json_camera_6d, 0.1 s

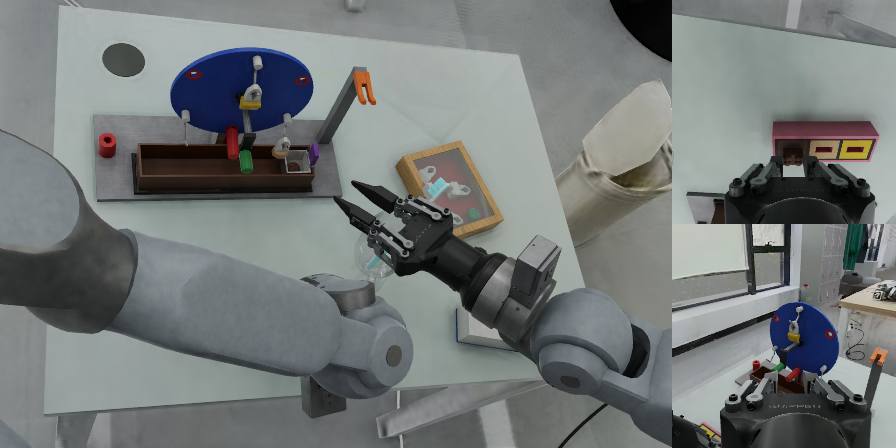R 17 -34 791, -76 -52 38, 64 -57 51, 30. L -110 87 892, -41 -7 91, -91 12 -40, 23. Camera 880, 31 -42 -86
{"right": {"position": [0.017, -0.034, 0.791], "rotation": [0.047, -0.630, -0.775, 0.643, -0.575, 0.506], "gripper": 0.030}, "left": {"position": [-0.110, 0.087, 0.892], "rotation": [0.082, 0.990, 0.115, -0.909, 0.122, -0.399], "gripper": 0.023}}

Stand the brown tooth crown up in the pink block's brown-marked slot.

{"right": {"position": [0.017, -0.034, 0.791], "rotation": [0.047, -0.632, -0.774, 0.643, -0.573, 0.507], "gripper": 0.030}, "left": {"position": [-0.110, 0.087, 0.892], "rotation": [0.082, 0.990, 0.115, -0.909, 0.122, -0.399], "gripper": 0.036}}
